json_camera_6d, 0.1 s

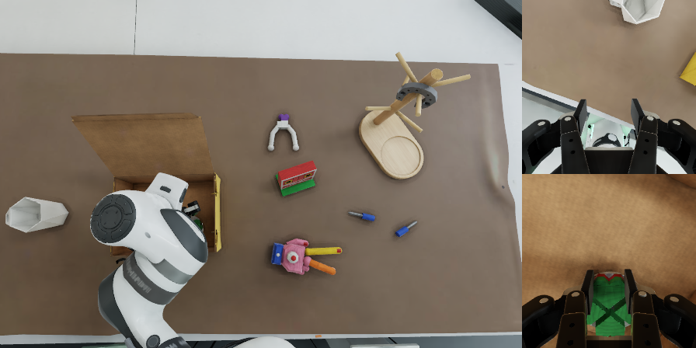R -212 116 710, -2 16 99, 91 -40 8, 31. L -553 229 465, -2 16 99, 91 -41 9, 55. Camera 751, 2 -15 -99
{"right": {"position": [-0.212, 0.116, 0.710], "rotation": [-0.407, -0.903, 0.137, 0.913, -0.400, 0.080], "gripper": 0.031}, "left": {"position": [-0.553, 0.229, 0.465], "rotation": [-0.414, -0.901, 0.133, 0.910, -0.405, 0.088], "gripper": 0.055}}

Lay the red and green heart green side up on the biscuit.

{"right": {"position": [-0.210, 0.118, 0.715], "rotation": [-0.406, -0.904, 0.132, 0.914, -0.398, 0.084], "gripper": 0.000}, "left": {"position": [-0.553, 0.229, 0.465], "rotation": [-0.414, -0.901, 0.133, 0.910, -0.405, 0.088], "gripper": 0.055}}
